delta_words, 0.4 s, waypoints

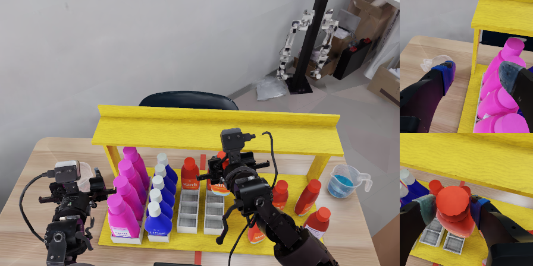R 57 605 444, -19 52 83, 97 0 23, 34. L -284 628 416, -13 31 94, 99 -1 14, 47. Camera 940, 0 76 65, 100 0 0

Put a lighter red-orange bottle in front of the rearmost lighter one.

R left 79 down 65 away 32 tipaway 1 ccw 4 tipleft 1 close 34 L right 0 tipaway 0 open 1
